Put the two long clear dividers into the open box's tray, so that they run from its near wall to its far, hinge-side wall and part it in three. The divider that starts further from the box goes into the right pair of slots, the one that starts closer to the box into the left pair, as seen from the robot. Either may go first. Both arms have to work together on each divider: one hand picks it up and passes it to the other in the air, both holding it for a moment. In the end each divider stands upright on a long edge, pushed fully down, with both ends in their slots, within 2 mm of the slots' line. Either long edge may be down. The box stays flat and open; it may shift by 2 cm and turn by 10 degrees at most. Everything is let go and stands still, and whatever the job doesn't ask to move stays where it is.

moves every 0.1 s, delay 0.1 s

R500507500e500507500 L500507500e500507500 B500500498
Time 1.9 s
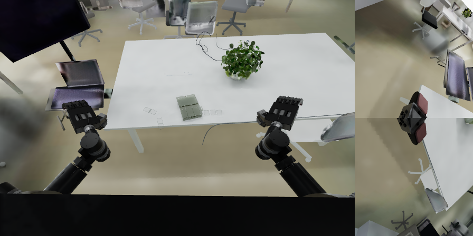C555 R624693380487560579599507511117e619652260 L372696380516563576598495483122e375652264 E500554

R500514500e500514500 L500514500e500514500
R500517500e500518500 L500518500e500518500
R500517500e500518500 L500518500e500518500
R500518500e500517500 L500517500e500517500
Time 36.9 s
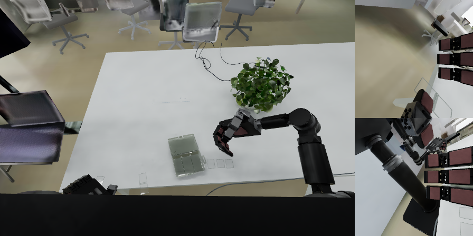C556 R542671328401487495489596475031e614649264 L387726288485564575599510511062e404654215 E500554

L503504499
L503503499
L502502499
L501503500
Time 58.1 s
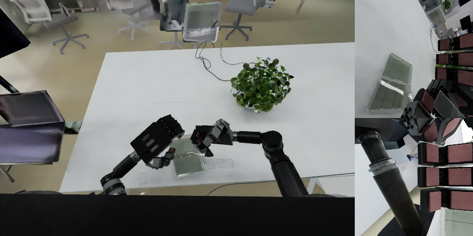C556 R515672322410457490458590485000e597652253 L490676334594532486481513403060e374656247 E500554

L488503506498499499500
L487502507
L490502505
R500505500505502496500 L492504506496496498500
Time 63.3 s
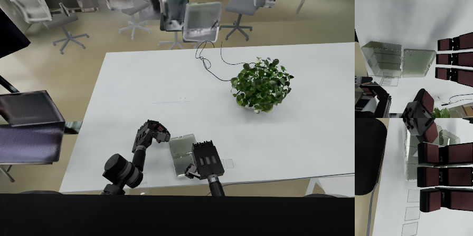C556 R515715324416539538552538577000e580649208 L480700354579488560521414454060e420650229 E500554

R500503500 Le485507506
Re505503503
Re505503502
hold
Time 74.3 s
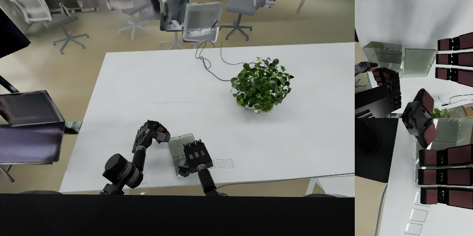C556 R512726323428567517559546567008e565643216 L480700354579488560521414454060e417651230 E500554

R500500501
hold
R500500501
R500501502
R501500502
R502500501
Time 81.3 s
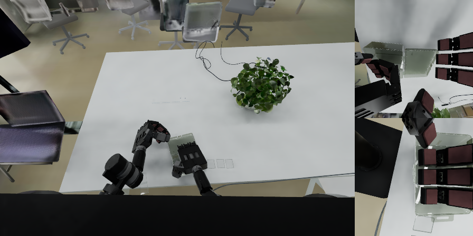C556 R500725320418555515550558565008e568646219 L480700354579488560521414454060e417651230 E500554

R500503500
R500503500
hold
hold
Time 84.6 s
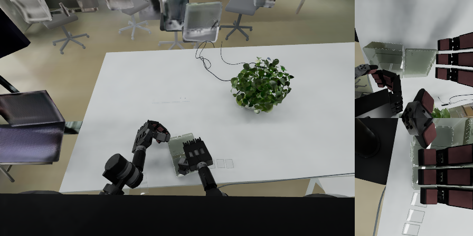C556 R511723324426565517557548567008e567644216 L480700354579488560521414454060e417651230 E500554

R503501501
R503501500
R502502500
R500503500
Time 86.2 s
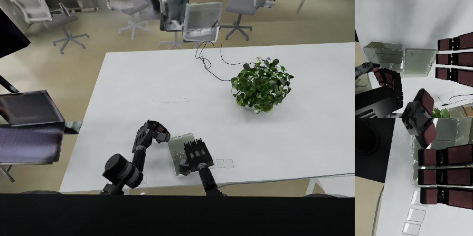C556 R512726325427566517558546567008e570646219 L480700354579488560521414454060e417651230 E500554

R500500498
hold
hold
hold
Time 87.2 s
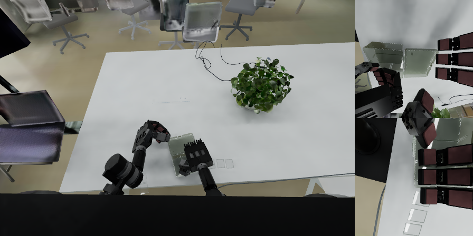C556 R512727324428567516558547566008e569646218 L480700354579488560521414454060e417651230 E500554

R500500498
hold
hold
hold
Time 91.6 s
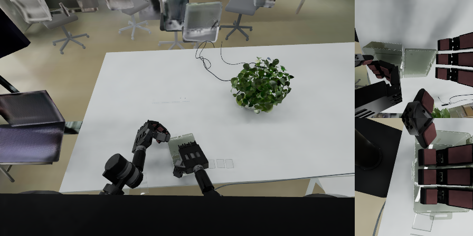C556 R501725321417554514549558565008e571648220 L480700354579488560521414454060e417651230 E500554

R500502500
R500502500
R499501500
R499500499
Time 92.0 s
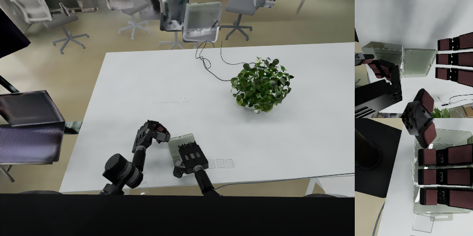C556 R501726321417554514549558565008e572648220 L480700354579488560521414454060e417651230 E500554

R498500499
R498501499
R498501499
R499500500
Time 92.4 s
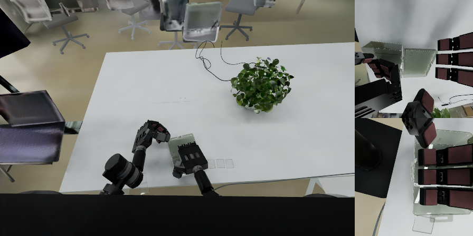C556 R500726320417554514549558565008e571648220 L480700354579488560521414454060e417651230 E500554

hold
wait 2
R500494500 L498500498499501501500
R501488500 L497500495499501503500
R501487500499500501500 L497500494499500502500
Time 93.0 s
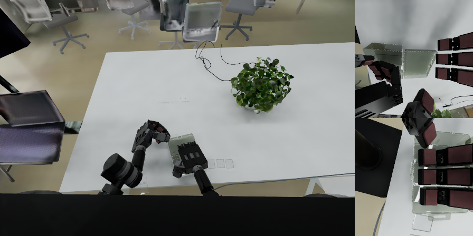C556 R500724320417555514549558565008e570647219 L480700354580490559522414455060e416651230 E500554

R501487500 L497500493498501502500e491504499
R501487500 L497500494498501503500e489504500
R501487500499501501500 L497499495499501503500
R500487500 L497500495498500502500
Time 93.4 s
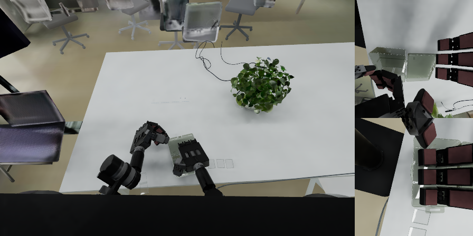C556 R501719320417554513548559565008e567644215 L478700351581495558526414456059e414652229 E500554

R503488501497500502500 L496501493498500503500
R506489501495500503500 L496499491498501503500e491503498
R507489501494501504500 L496500491497501503500e489504500
R507489501494501504500 L496500492498501504500
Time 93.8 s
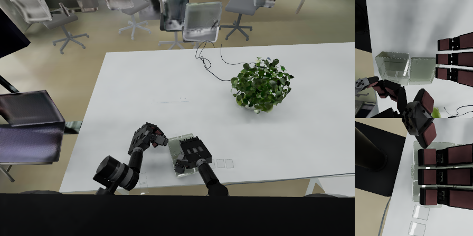C556 R503713321415552510546564562008e561639212 L477700347582501558530414459059e412653227 E500554

R507489502495501503500 L496499493498501503500
R508488502495501503505 L496498492497501504500
R512492503494500502505 L496500491498501504500
R514491504494499502500 L496499491498501503500
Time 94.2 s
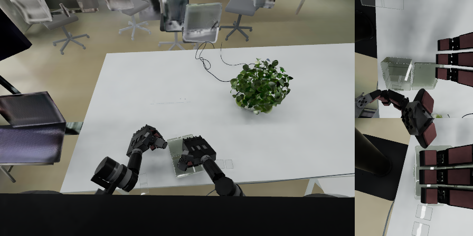C555 R510709319412547508543572555013e562636211 L480701342583508555534414462059e414652226 E500554

R511489504494501504500 L495500491497501504500e493502500
R509491503496501503500 L496500493498501503500e493502501
R509492502496500503500 L496499493498501503500
R509491502494500504500e509508510 L496499491497501504500
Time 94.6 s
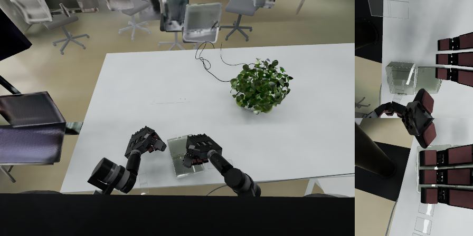C555 R514706320409542504539579548012e562637214 L477701339583515553538415464059e412652225 E500554

R510490504494501504500e512510512 L496499491498501504500
R512490504495500503500 L496500491498501504500
R509491503495500503500 L497500493498501503500
R508491503495500503505e514510512 L497499493498501503500
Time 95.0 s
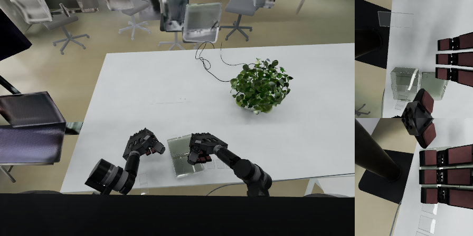C555 R518702321407536501534585540012e566639218 L475701335583522551543416466059e411652223 E500554

R509490503495500504505e521514514 L495499491497501503500
R513491504495500503500 L496499491497500503500e495501501
R510490503494501503500 L496500492498500504500e496501502
R508492503495500503500e520511514 L496499494499501504500
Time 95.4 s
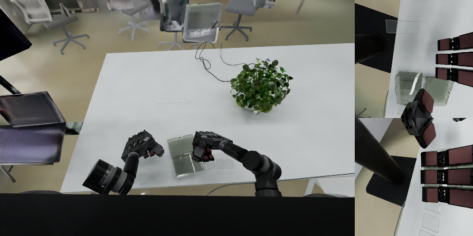C555 R522697321405530498528590532017e571643224 L473701331582529550547417469059e410652223 E500554

R508492503495500504500e528515516 L496499493498501503500
R512492503495500503500 L496500491497501503500
R510490504495500503500 L496500491497501504500
R510490504494500504500e520507517 L496499491498501504500
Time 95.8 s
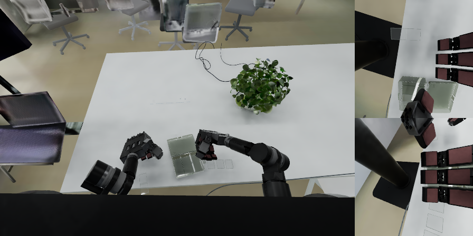C555 R526694322403524496523594524017e578646230 L471701328581535547552420471059e410652222 E500554

R508491503495501504500e523508515 L497499493498501503500
R510493503496500502506 L497500493498501503500
R509491502495500503506 L496499492498501503500
R510490503494500504500 L495499490497501504500
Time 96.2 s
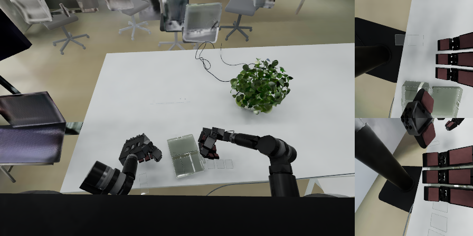C555 R529690323402518495517597516023e585648236 L469701324579541545556422473059e411652222 E500554

R510490503494500505500e517503517 L496499491497501504500
R508491503495501504500e518503513 L497500493498501503500e497501503
R509493502495500502500 L497500493498501503500e496501503
R509491503495500503500 L496500492498501504500
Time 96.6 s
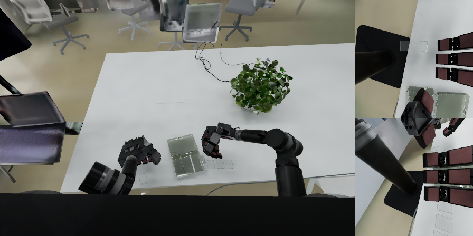C555 R533686323401511494511599507023e590649242 L467701320578548541560424475059e411652221 E500554

R510490503494500504500 L496500492498501504500
R510490503494500505500 L496500492498501504500
R508491503495501504500 L497499493498500503500
R507492502495501503505 L497501494498501502500
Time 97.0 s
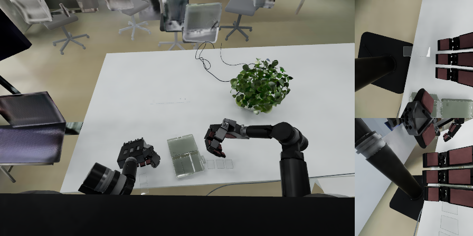C555 R537682324400504494504600498023e593649248 L465701317575554539564427476059e411652221 E500554

R507492502495500503505 L497503494498501502500e495501503
R508492503495500503500 L497503494498500502500
R507492503496500503500 L498502496499501502500
R506493502497500503500 L498502496499501502500
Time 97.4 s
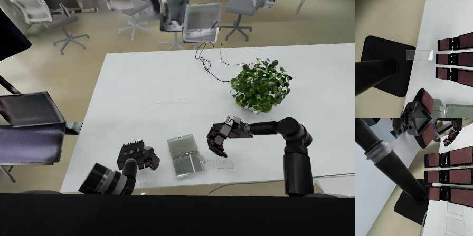C555 R540678325400498494499600490028e595648252 L464703314574557536566429478059e411652222 E500554

R506494501497501503500 L498502496499500502500
R504495501497501502500 L499502497
R503496501497500501500 L500503498
R504496502497500502500 L500505499
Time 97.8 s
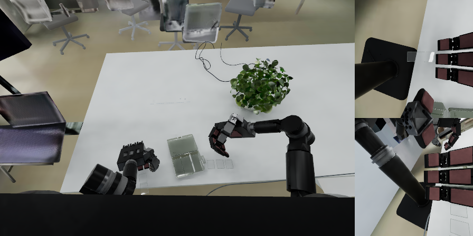C555 R542676325400494495495599485028e596647254 L464704313572559536568430478059e411652221 E500554

R504496502 L499505500e495502505
R504496501498500501500 L499504500e495502506
R503496501498500502500 L499504500500501501500
R503497501498500502500 L500504499
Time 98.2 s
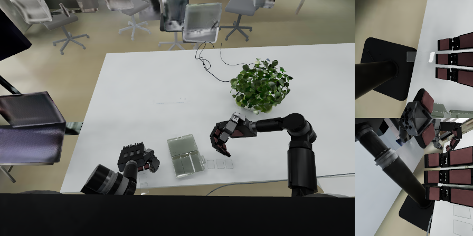C555 R544674326400492495493598482028e598647256 L463706313572559535568430478059e409653222 E500554

R503497500 L500503500
R502497501499500501500 L500502500
R502498501 L500502500
R502498501499500501500 L500502500
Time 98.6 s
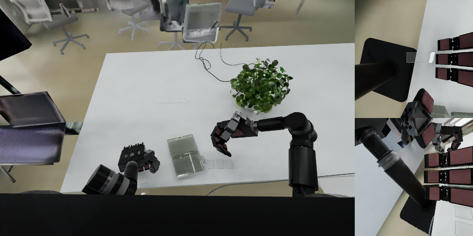C555 R545673326401490495491598480028e599647258 L463707313572560535568430478059e409653222 E500554

R501498500 L499502499
R501498500499500500500 L499502499
R502497501498500501500 L500502500
R502498501 L500502500
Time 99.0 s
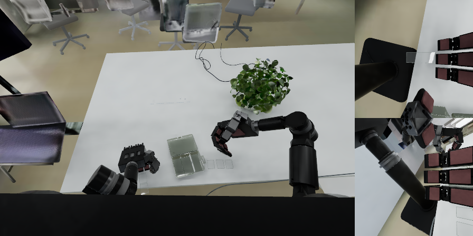C555 R545672326401488495490597478028e599646258 L463708313572560535568430478059e408653222 E500554

R502498501 L500502500
R502498500499500501500 L500502500
R501498500 L500502500
R501498501499501500500 L500502500
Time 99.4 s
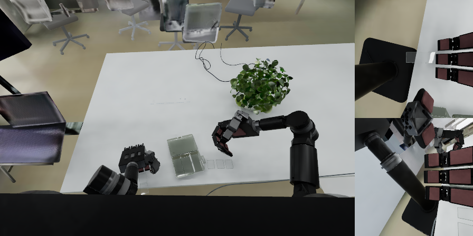C555 R546672326401487496488597477028e600646259 L463709312572560535568430478059e408653222 E500554

R502498501498501501500 L499502500499500501500
R502498500 L499501500
L500500500
hold
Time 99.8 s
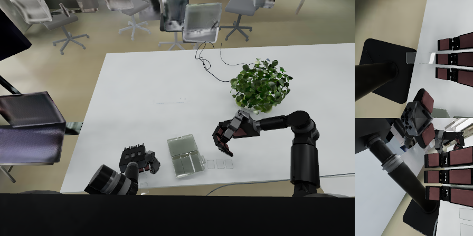C555 R547671326401486497487596475028e600646260 L463710313572561535569431478059e408653223 E500554

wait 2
L501505496
L502509492
L501510491
L501511492
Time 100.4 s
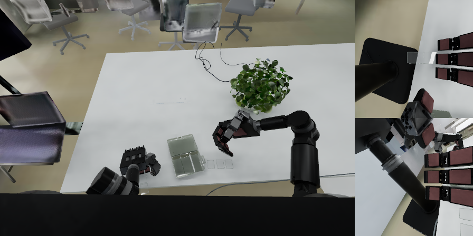C555 R547671326401486497487596475028e600646260 L464712310572560535569431479059e408653221 E500554

L501511492
L500506494
L500507494
L501510492
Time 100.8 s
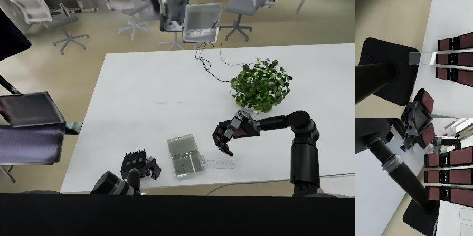C555 R547671326401486497487596475028e600646260 L464716307572560535569431479059e407653219 E500554

L501510491
L501510491
L501510491
L500507494
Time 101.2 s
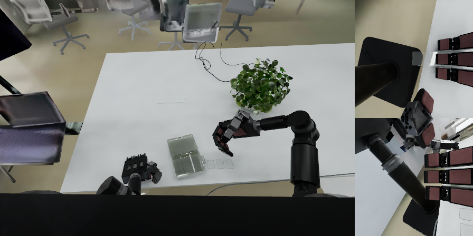C555 R547671326401486497487596475028e600646260 L464721304572560535569431479059e407653217 E500554

L500508498
L500510500
L496506501
L492501501
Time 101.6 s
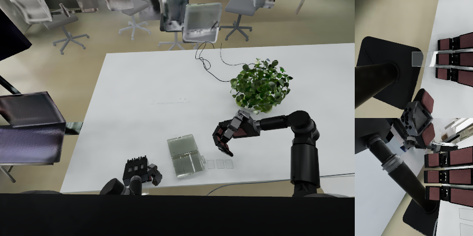C555 R547671326401486497487596475028e600646260 L464724303572560535569431478059e406653217 E500554

L488500500
L486500500500501500500
L486500500
L486501500500502500500
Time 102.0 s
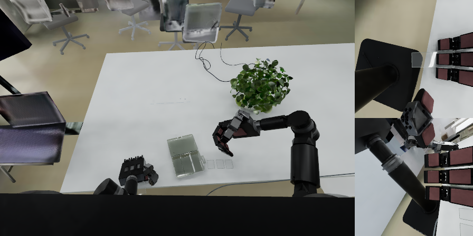C555 R547671326401486497487596475028e600646260 L459725303572560534569431478059e402653216 E500554

L486501500
L485500500500501500500
L487500500500502500500
L487500500
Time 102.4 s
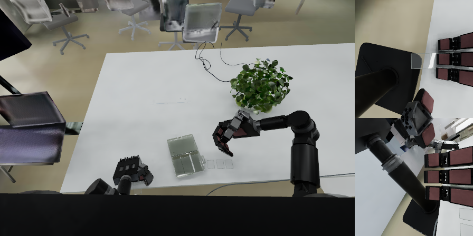C555 R547671326401486497487596475028e600646260 L453725304573560532568431476059e395654215 E500554

L486500500500501500500
L486500499500502500500
L486500499
L485500499500502500500
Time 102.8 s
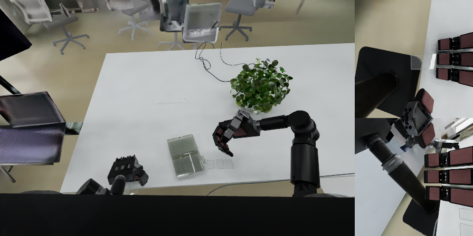C555 R547671326401486497487596475028e600646260 L448725304574560530567430474059e389654214 E500554

L485500499
L487500499500501501500
L488500499
L487500498500502500500
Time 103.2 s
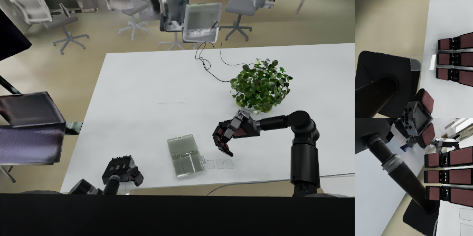C555 R547671326401486497487596475028e600646260 L442725303574561528567431472059e383653214 E500554

L486500497e480498499
L485500498500501500500
L485500498500502500500
L486500498
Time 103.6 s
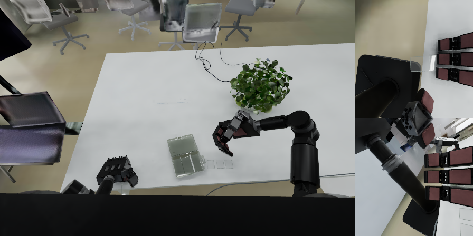C555 R547671326401486497487596475028e600646260 L436725303575560526566431471059e376653214 E500554

L487500498500501500500
L487500498500502500500
L486500497
L486500497500502500500
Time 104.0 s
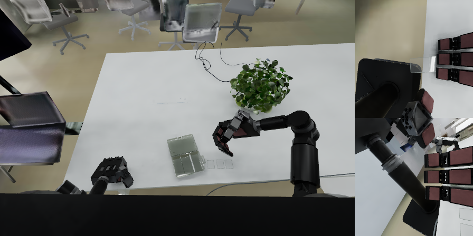C555 R547671326401486497487596475028e600646260 L430725302576560525565430469059e369651213 E500554

L486500497
L485500497500501501500
L486500497500502501500
L488500498
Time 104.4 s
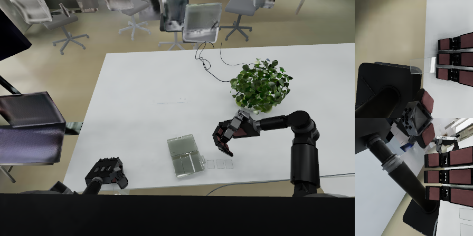C555 R547671326401486497487596475028e600646260 L424725301576560523564431467059e363649212 E500554

L487500498500501500500
L486500497
L486500497500502500500
L486500497
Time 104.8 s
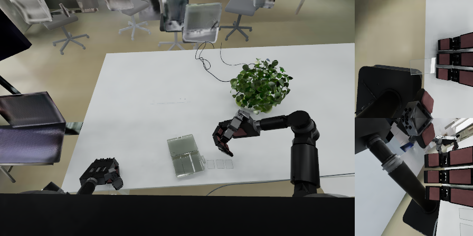C555 R547671326401486497487596475028e600646260 L419725300577560521563431466059e357647211 E500554

L485500498500501500500
L486500497500502500500
L487500497
L487500498500501501500
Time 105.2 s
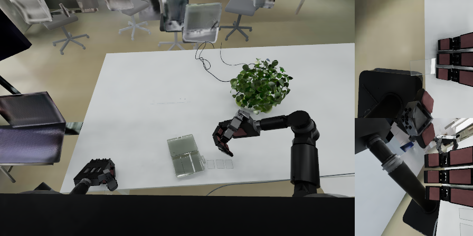C555 R547671326401486497487596475028e600646260 L413725299578560519562431464059e350644211 E500554

L486499497500502500500
L486499497
L486500497500501501500
L486500497500502501500
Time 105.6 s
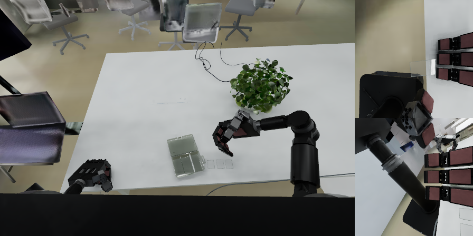C555 R547671326401486497487596475028e600646260 L407725298578560518562431463059e345641210 E500554

L486500497
L487500498500501500500
L488500498
L488500498
